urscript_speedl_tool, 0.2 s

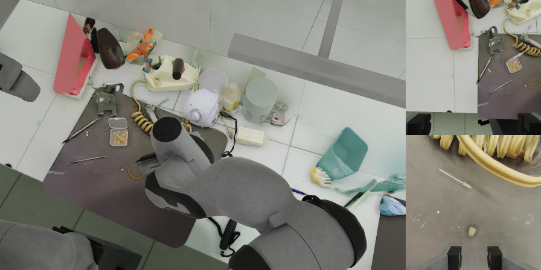R -86 1058 313, -1 100 0, 96 1 29, 24. L -463 768 409, 1 100 4, 93 0 -36, 78. Camera 1105, 0 93 36, 100 0 0

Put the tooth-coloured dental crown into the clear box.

speedl(in_tool([0.000, 0.000, 0.000, 0.01, 0.00, 0.00]), a=5) # right
rq_move(172) # right
speedl(in_tool([0.000, 0.000, 0.000, 0.00, 0.00, 0.00]), a=5) # left
rq_move(0) # left
